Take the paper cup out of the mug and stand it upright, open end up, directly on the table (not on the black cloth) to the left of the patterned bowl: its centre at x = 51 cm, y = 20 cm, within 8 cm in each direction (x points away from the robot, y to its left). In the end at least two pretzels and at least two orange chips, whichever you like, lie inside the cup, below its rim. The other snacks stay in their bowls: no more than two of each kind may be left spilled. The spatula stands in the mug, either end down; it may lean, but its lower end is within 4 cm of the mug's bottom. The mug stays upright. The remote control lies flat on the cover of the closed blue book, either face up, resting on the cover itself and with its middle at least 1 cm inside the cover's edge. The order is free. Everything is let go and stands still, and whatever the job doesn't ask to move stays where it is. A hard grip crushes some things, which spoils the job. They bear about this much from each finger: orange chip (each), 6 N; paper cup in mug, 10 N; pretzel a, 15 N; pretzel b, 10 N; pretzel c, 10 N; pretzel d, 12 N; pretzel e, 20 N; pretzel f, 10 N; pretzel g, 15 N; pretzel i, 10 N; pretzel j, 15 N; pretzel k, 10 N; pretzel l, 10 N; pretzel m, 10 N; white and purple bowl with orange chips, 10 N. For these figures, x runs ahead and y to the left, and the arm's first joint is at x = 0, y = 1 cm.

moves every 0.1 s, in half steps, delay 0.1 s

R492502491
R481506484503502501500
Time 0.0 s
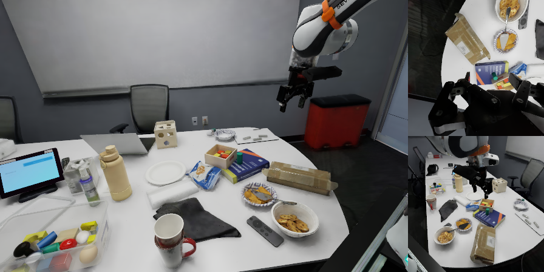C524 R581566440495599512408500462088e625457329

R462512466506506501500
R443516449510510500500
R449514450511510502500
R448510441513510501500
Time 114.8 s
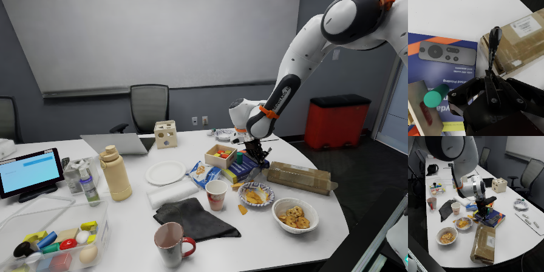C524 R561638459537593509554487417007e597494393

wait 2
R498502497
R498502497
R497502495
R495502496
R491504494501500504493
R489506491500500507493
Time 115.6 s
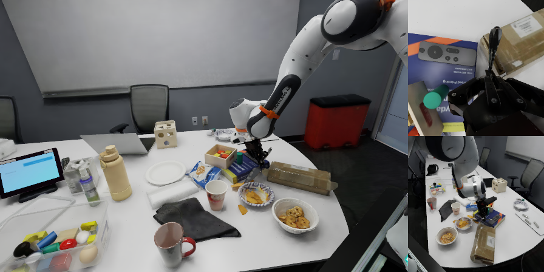C524 R560638459536593509554487417007e598495394

R488508489501500509493
R490510485500500510493
R489510481500500510493
R491508480498500508493
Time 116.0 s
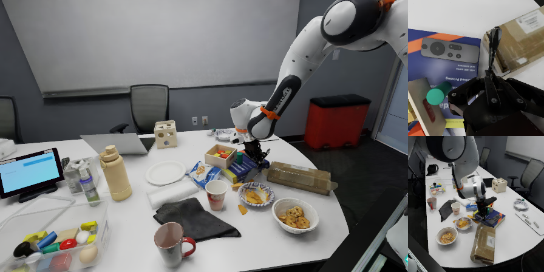C524 R558640459531594509555490417007e598495394

R490508478498500508493
R490506478500502510493
R490508478500502510493
R490508478500502510493
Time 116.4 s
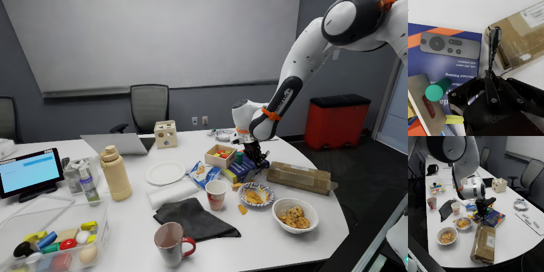C524 R556642458527596509556492417007e599495395

R490506478501502509493
R488506479501502509493
R491504480500502507493
R495502482
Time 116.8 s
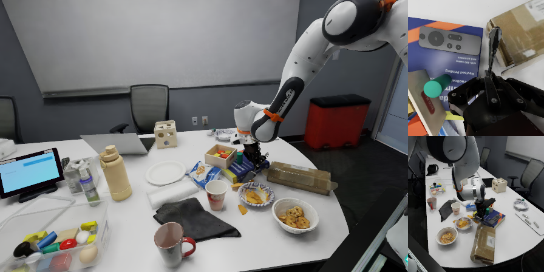C524 R554643457523597510556495418007e599495395

R499500484
R500500486
R501498487
R502498489
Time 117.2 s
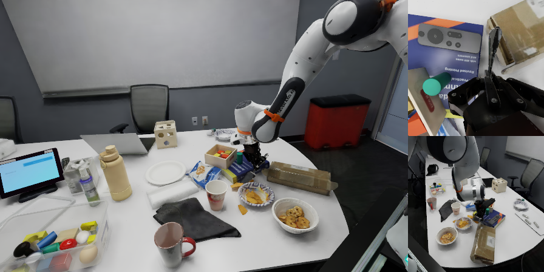C524 R554643456522597509557495418007e600495395

R502498489
R502498492
R502498492
R502498492
R502498492
R502498492
R502496492
R502496496
R503494498
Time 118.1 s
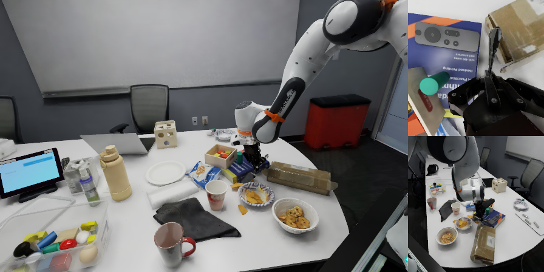C524 R554644455522597508555495417007e600495395

R504494499
R503494501
R503494501
R503494501
R503494501
R503494501
R503494501
R503494501
R503494501
R503494501
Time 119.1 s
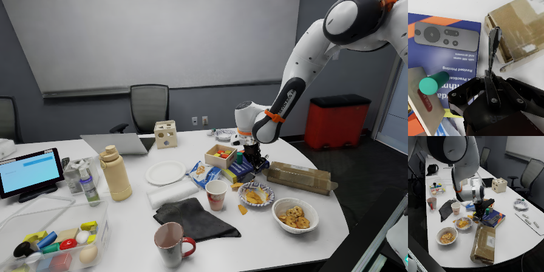C524 R554643455522597509555495417007e600495395

R503496501
R503496501
hold
hold
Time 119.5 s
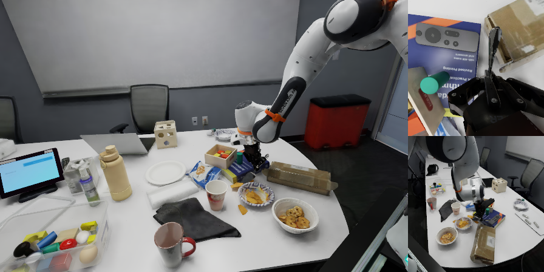C524 R554643455522597509555496417007e600494395

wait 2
R500502500
R499504498
R498506497497502502493
R494510495495504503493
R493512493493506505493
R489516491491508508493
R486520490490508510493
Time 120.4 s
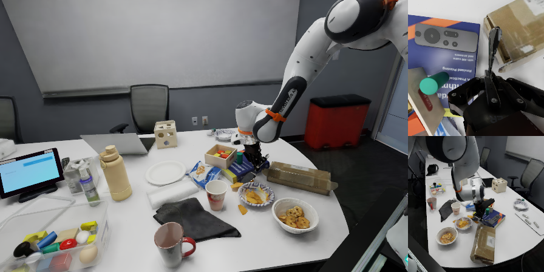C524 R554643454521597508554495416007e601494395

R483524490490508510493
R483526490488506508493
R480528489487506509493
R480528492487506509493
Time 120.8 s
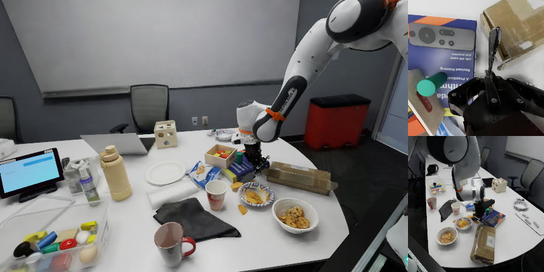C524 R554644453519598504551494414007e602495396

R479528495488504511493
R479530498488504511493
R479530498488504511493
R477530499488504511493
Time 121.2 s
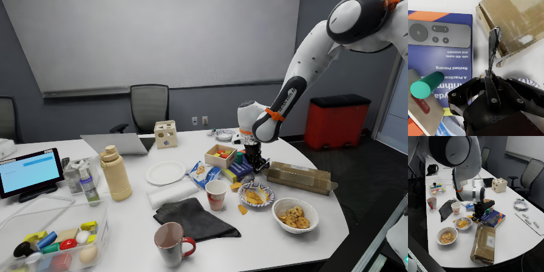C524 R553645451516599500547493412007e604496397

R476530500488502511493
R475530503488502511493
R475530503488502511493
R479526505490502510493
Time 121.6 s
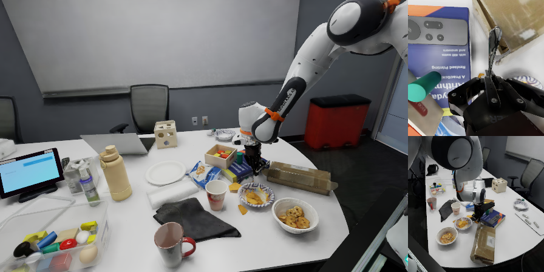C524 R552647449513599497545491411007e605497398

R480524506491500508493
R483522507493498507493
R483520507495498506493
R483518507493498505493
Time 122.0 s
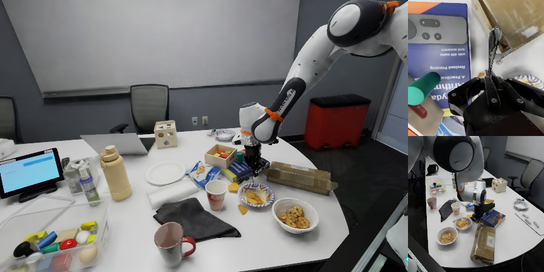C524 R551648449511599495544491411007e606498399

R483518507493498505493
R483518507493498505493
R486518507495498503493
R486518507495498503493
R486518507495498503493
R486518507495498503493
R486518507495498503493
R487518506495498503493
R491514504
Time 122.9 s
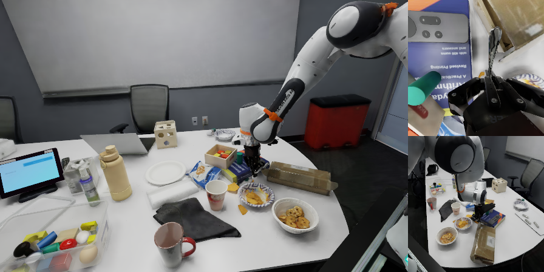C524 R550649450510599494545490411007e605500400

R494508502
R496502501
hold
hold
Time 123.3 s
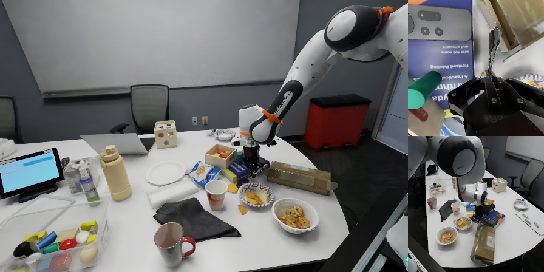C524 R549650450509599493545490411007e605501400

hold
hold
R503500498
R503500498
R504500499
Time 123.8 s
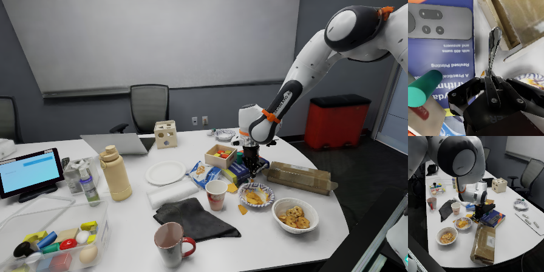C524 R549650450509599493545490411007e605501400

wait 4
R501498502503498501493
R500498500506498501493
R499494498513496501493
R497492499520496501493
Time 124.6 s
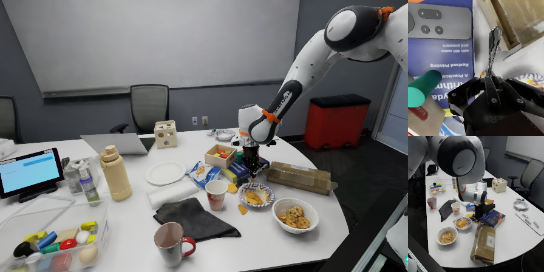C524 R548650450509599493546490412007e604501400

R501492497523498501493
R503488491522504500493
R505488487513512501493
R507490485504518502493
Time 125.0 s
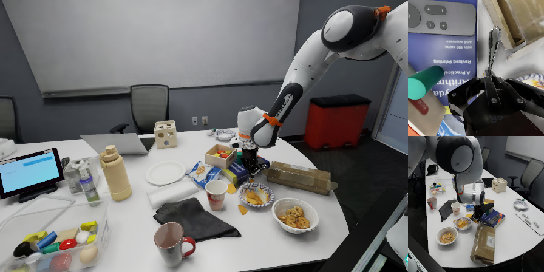C524 R547651450509600500546496412007e602501399

R505494487503518505493
R504496485504516509493
R498498482509512513493
R495498482513508515493
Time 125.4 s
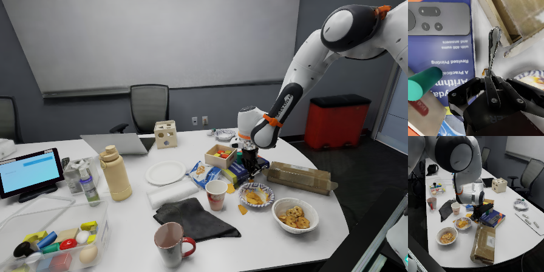C524 R546651449507600500542497409007e602500399

R497496485513506513493
R497492485515502511493
R494490485518502512493
R496488483516502509493
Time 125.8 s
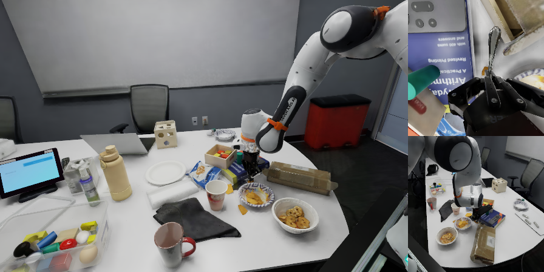C524 R545653448501600505541504409007e601500398

R497486485513502508493
R500484486509502506493
R504484488506502505493
R506482491505502504493
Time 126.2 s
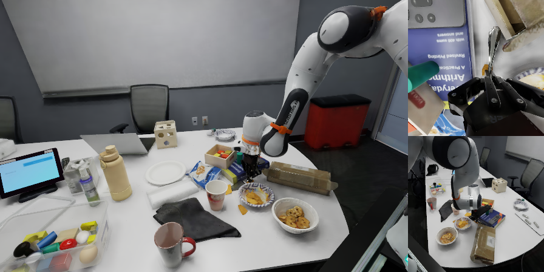C524 R544653448499600508542508409007e599499398

R508482490505504504493
R508482490504502502493
R508482490504502502493
R506482491504502502493
R506482491504502502493
R506482491504502502493
R506482491504502502493
R506482491
R506484491
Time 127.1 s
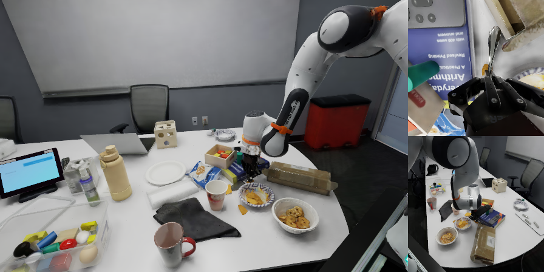C524 R544652447499600509541509409007e599499397

R506490491
R505494494
R502500496
hold
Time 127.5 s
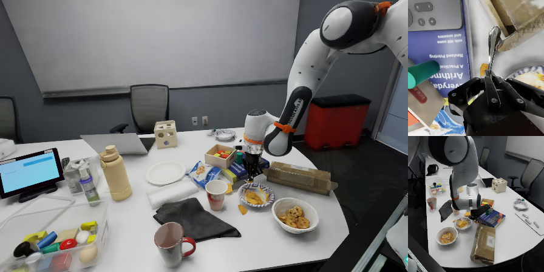C524 R545651446498599510541510409007e600497396

hold
R498504501
R498504501
R498504501
R498504501
R498504501
R498504501
R498504501
R498504501
R498502501
R497502502
R496502501501496502493
R494502502501490502493
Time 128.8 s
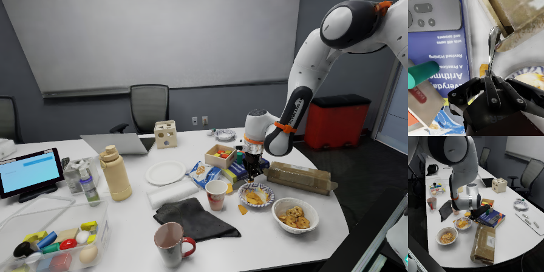C524 R545651446498599511541510409007e600497396

R491502501502480503493
R489504502504472502493
R487504502504468502493
R486504500506468501493
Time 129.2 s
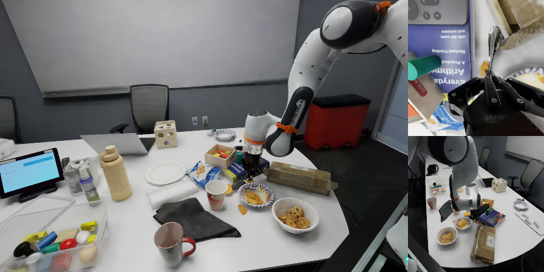C524 R543650446496599513549513414007e599497396

R484502499506470501493
R484502499506472501493
R484502499506474501493
R487500499506474501493
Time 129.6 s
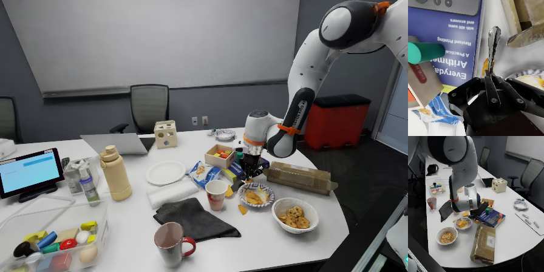C524 R541650446493599515559516421007e598497396

R493500500504480499493
R496502501503484498493
R498502501502490499493
R499500503502492499493
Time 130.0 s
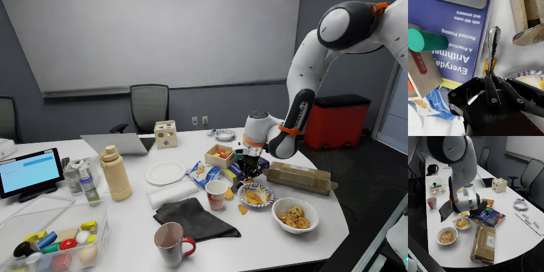C524 R540650446493598517564518425007e597497395

R501500504500494500493
R501500504
R501500504
R501500504
R501500504
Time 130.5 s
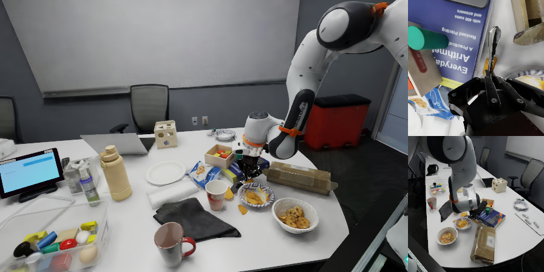C524 R539650445492598517565518426007e597497395

R501500504
R501500504
R501500504
hold
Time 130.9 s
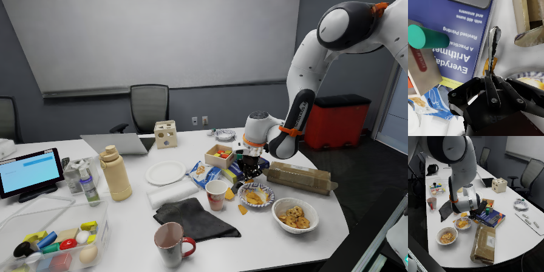C524 R540650446492598517566518427007e597497395

hold
R496500501
R494500499
R496500498
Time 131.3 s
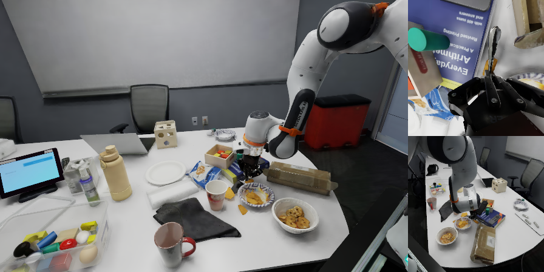C524 R540650446492598517566518427007e597497395

R496500498
hold
hold
hold
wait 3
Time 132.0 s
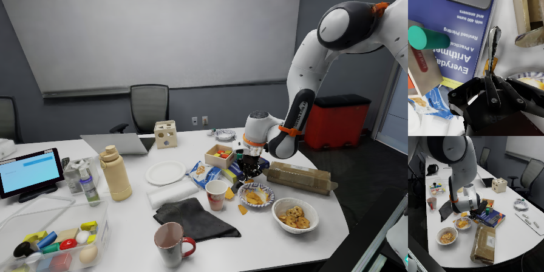C524 R540650446492598517566518427007e598497395

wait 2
R501502502
R501504502498500501493
R503506501496502505493
R504508502495502506493
R504510502491502508493
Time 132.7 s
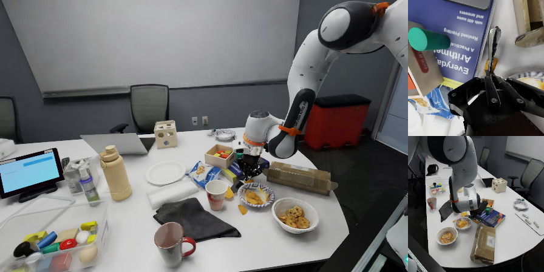C524 R540650446491598516565518426007e599497396

R504512502490502510493
R505512504490502510493
R505512504490502510493
R505512504491504508493
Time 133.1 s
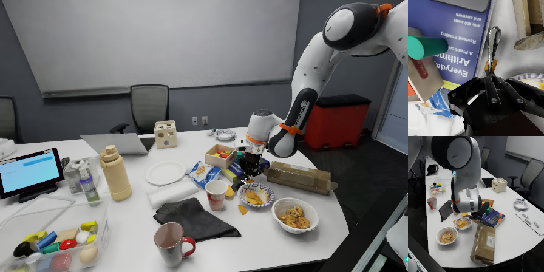C524 R541650447486598511563517424007e605499399

R503512505490504507493
R502510503492502506493
R499510503494500502493
R500510500
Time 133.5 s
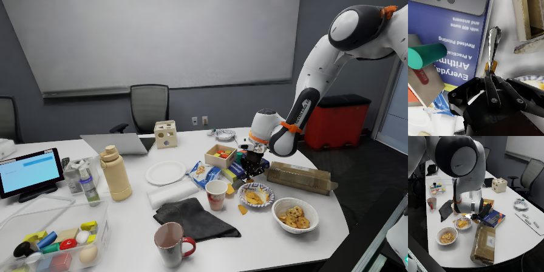C524 R542650448482598508560518422007e610501401

R499510498
R499508498
R502508499
R502508499
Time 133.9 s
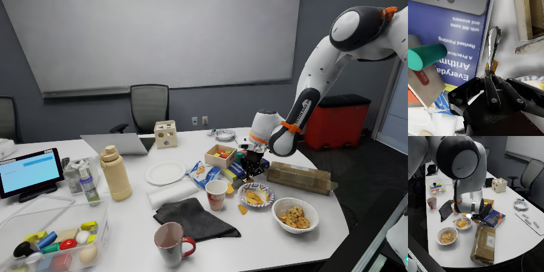C524 R541651448481598508560518422007e611501402

R503508498
R503508498
R503508498
R503508498
R503508498
R502508499
R500506500
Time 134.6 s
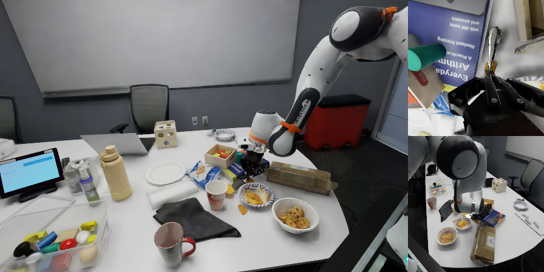C524 R542651448483598507561516422007e611501402

R500504500
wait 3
R501500502
R502500503500502500493
R506500505
R512500507498504501493
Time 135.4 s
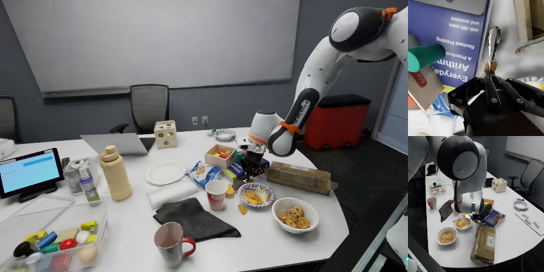C524 R542652448483598507560516422007e611502402

R517500510498506501493
R523500513497508502493
R523498513497510502493
R523498513497510502493
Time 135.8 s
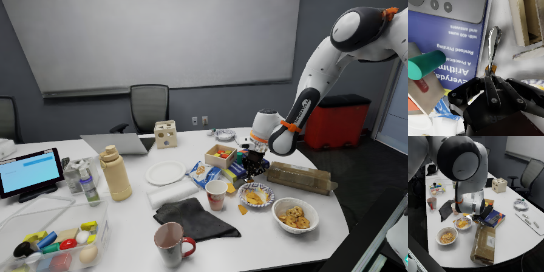C524 R544651450483598506557515420007e613502402

R521494510497508502493
R517490508497506502493
R512482504497504502493
R510478500494504502493
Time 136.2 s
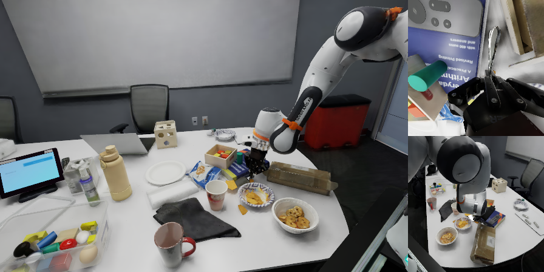C524 R547651452482598506554515417007e616502402

R508470497494502502493
R505464497
R505458494
R504452492498500501493
